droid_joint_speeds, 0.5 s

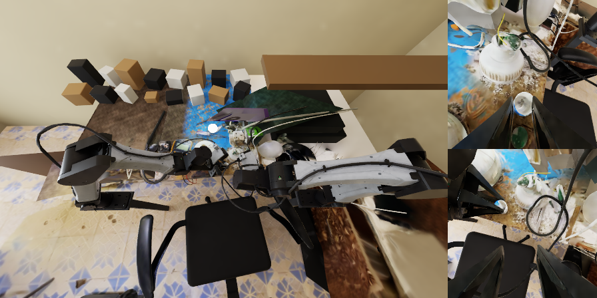R joints 86 99 70 -46 26 59, 97 -133 102, 45 21 -87, 41 -91 -1, 47. L joints -72 126 72 17 3 -17, 161 -48 31, 19 -78 -60, -87 -41 26, 29. Camera -68 -34 657, 45 -2 -89, -1 -100 1

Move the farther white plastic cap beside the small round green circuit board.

[0.00, 0.00, 0.00, 0.00, 0.00, 0.00, 0.52, 0.00, 0.00, 0.00, 0.00, 0.00, 0.00, 1.00]
